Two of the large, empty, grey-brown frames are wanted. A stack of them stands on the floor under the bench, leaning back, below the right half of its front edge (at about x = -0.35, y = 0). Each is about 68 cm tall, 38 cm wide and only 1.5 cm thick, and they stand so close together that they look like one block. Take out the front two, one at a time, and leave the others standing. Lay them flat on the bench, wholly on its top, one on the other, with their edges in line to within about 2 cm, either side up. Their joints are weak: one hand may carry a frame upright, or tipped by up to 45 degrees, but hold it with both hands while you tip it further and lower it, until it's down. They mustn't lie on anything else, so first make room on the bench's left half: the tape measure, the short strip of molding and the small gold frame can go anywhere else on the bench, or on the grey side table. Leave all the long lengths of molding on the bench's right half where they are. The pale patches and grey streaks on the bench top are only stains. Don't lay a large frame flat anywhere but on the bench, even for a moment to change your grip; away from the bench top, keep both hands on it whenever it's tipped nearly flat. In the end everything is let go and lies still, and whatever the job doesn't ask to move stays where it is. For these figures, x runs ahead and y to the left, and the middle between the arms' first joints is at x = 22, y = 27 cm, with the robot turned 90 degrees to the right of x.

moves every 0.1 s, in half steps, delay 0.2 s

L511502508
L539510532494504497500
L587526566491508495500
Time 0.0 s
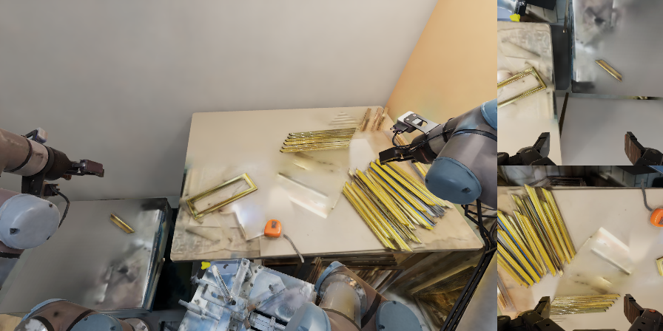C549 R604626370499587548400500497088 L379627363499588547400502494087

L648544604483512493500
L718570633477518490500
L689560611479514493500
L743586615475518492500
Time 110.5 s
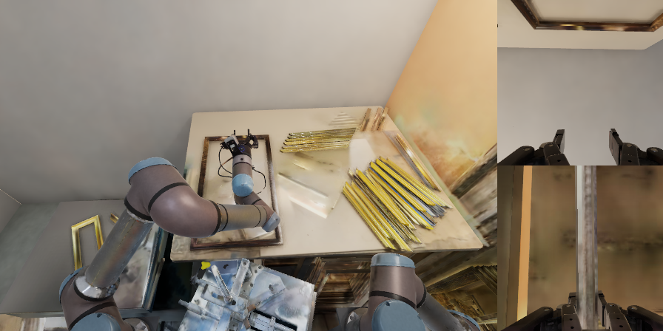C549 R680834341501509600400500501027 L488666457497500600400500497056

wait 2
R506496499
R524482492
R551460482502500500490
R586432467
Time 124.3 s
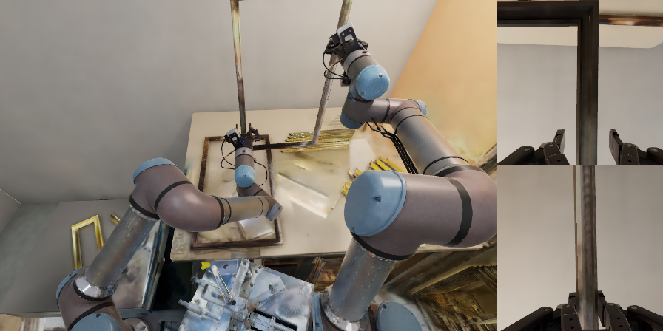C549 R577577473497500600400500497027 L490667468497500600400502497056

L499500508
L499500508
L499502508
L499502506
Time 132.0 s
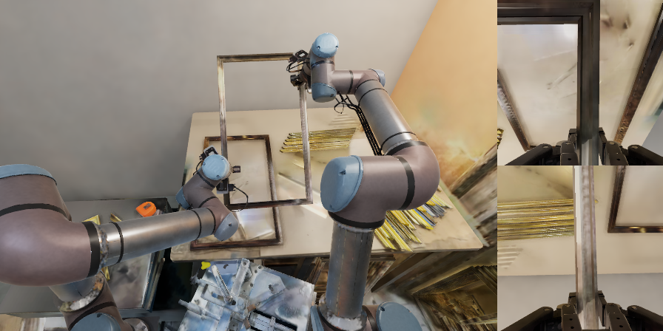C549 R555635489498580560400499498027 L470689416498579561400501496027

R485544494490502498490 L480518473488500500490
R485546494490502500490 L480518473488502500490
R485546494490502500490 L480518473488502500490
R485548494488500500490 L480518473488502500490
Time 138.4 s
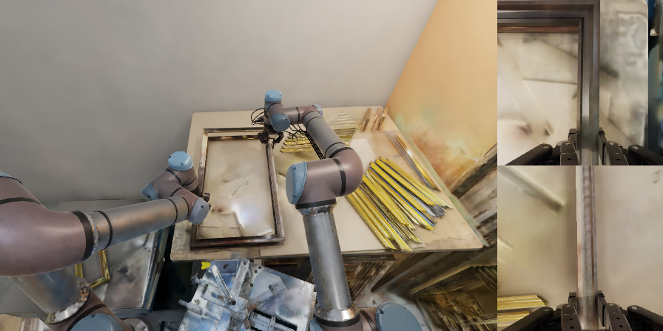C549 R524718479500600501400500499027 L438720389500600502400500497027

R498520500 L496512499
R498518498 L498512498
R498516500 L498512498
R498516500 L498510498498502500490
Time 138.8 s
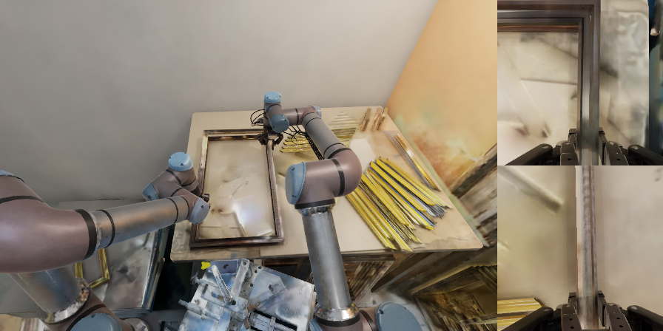C549 R524720479500600500400500499027 L437721389500600501400500497027

R498514500 L498510498
R498514500 L498508498
R498512500 L498508498
R498512500 L498508498
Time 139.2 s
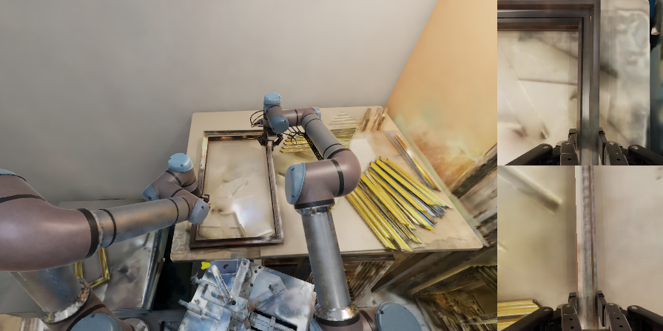C549 R523722479500600500400500500027 L437723389500600501400500497027

R500512500 L498508498
R500512500 L500508498
R500512500 L500510498
R500512498 L500510498
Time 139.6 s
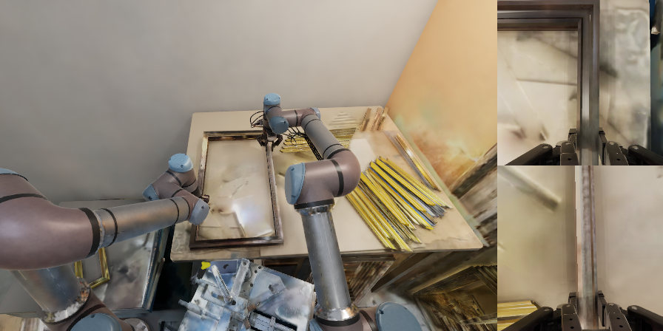C549 R523722479500600500400500500027 L437723389500600500400500497027

R500512498 L500510498
R500512498 L500510498
R500512498 L500510498
R500510500 L500508498
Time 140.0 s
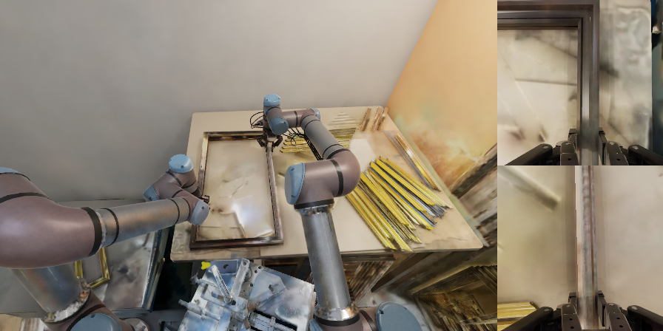C549 R523723479500600500400500500027 L437725389500600500400500497027

R500508500 L500506500
R500508500
R500506500
R500504500
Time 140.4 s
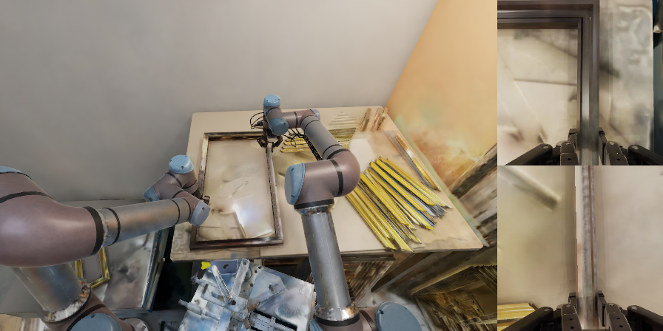C549 R523724479500600500400500500027 L437725389500600500400500497027

hold
hold
hold
hold
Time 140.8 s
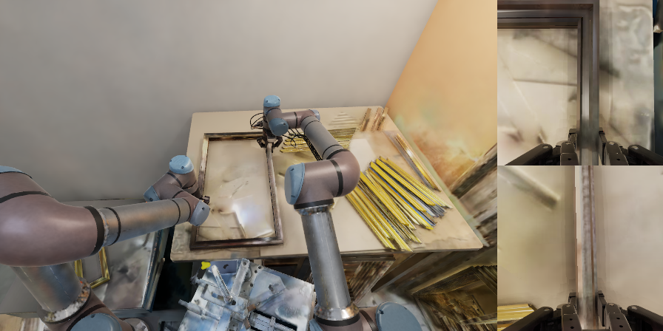C549 R523725479500600500400500500027 L437726389500600500400500498027

hold
R500500500
R500502500 L500502498
hold
R500504500
R500504500498500500529 L500502500500500500529
R500502500498500500529 L500502500500500500529
R502502498498500500529 L500502500500500500529
R502500498500500500529 L500502500500500500529
R500500498500498500524 L500500500500500500523
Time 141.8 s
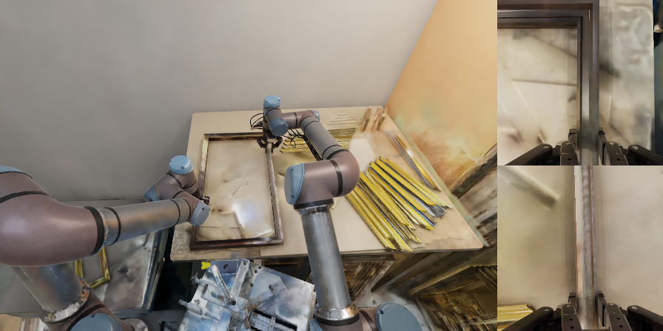C549 R523725479500600499400500500032 L437726389500600500400500498033

R499502496500498500510 L500500500500500500507
hold
hold
R498494500
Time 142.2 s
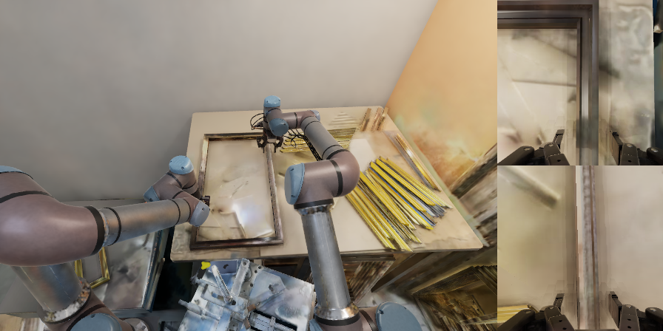C549 R523726479500600499400500500056 L437726389500600500400500498056

R498494502
R498496502
hold
hold
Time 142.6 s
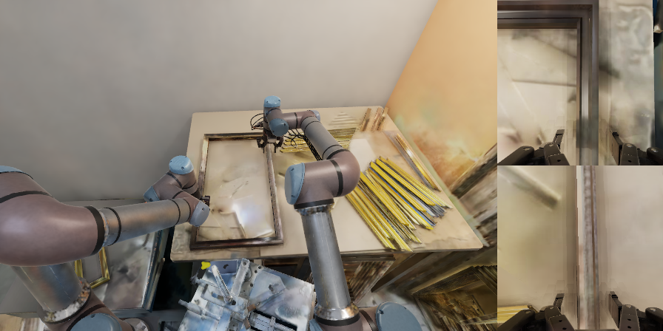C549 R523725479500600499400500499056 L437726389500600500400500498056

R500494502 L500494500
R500490500 L500490500
R502482500 L500478500
R502472498 L502468502
R502464500 L502460502
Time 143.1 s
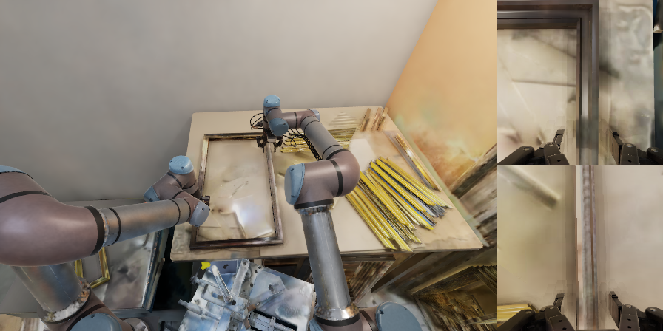C549 R523725479500600499400500499056 L437726389500600500400500498056

R502460500 L502456502
R502458500 L500454500
R502456500 L500454500
R502456498500500500532 L500452500500500500531
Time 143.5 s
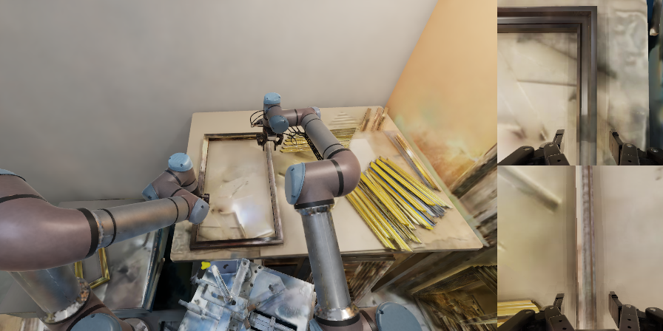C549 R523720479500600499400500499056 L437721389500600500400500498056

R500456498500500500532 L500452500500500500532
R500456498500500500532 L500452500500500500532
R500456498498500500532 L502452502500500500532
R500456500498500500520 L502452502500500500518
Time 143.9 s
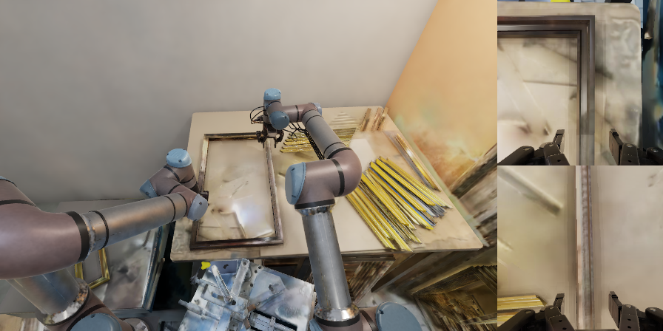C549 R523715479500600500400500499068 L437716389500600500400500498069

R500456500498500500506 L502452502
R502456500 L500452500
R502460498 L500452500
R502466498 L500458500
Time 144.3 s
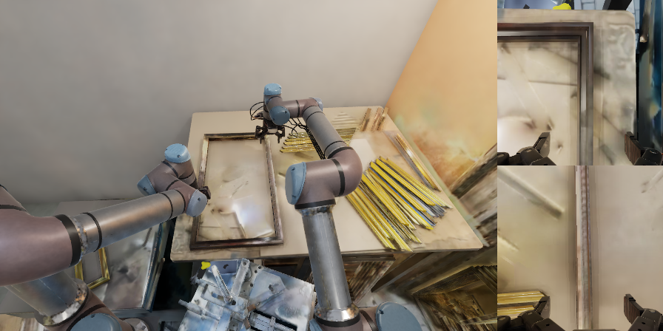C549 R523709479500600499400500499088 L437711389500600500400500498087

R502472498 L500464500
R502480498 L500474500
R502486500 L500482500
R502492500 L500488500
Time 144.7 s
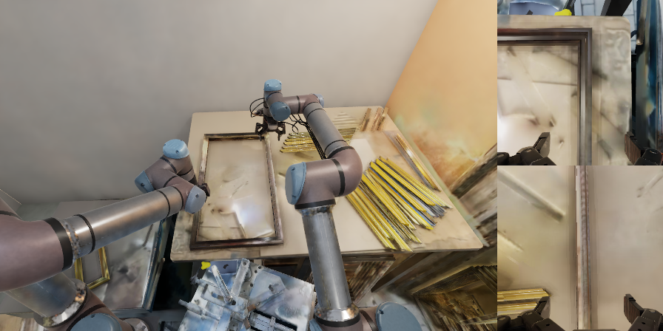C549 R523705479500600499400500499088 L437706389500600500400500498087

L500492500
L500496500
hold
hold
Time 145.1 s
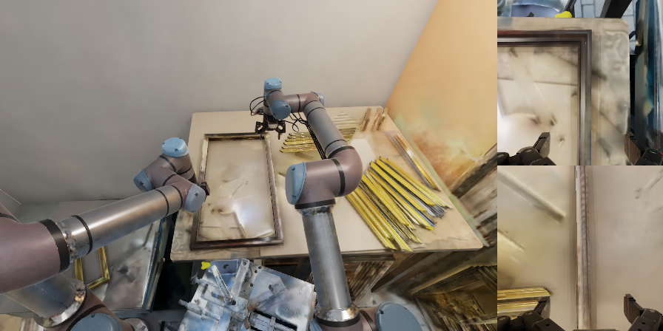C549 R523704479500600499400500499088 L437705389500600500400500498087

R502504498
R502504500
R500504500
R500504500
R500504500
R500504500
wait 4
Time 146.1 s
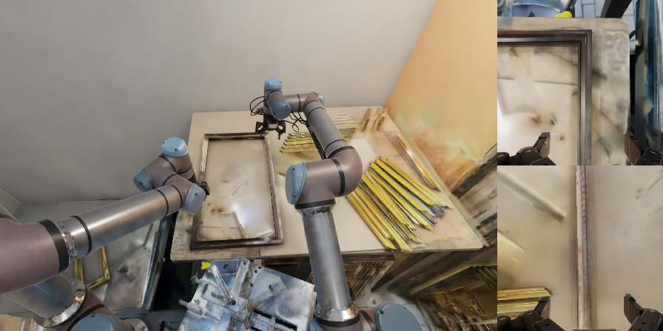C549 R523704479500600499400500499088 L437705389500600500400500498087

hold
hold
hold
hold
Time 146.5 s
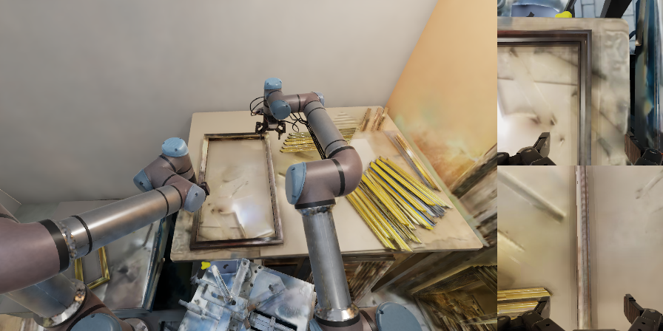C549 R523704479500600499400500499088 L437705389500600500400500498087

hold
hold
hold
hold
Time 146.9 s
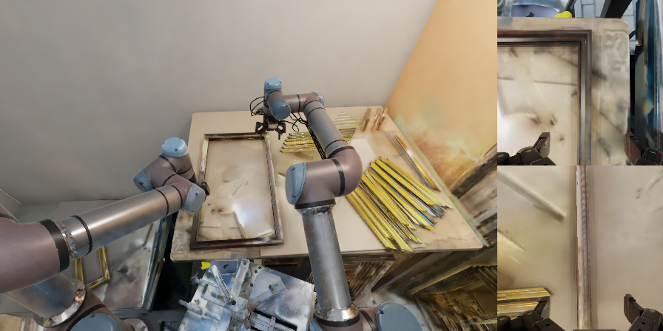C549 R523704479500600499400500499088 L437705389500600500400500498087

done
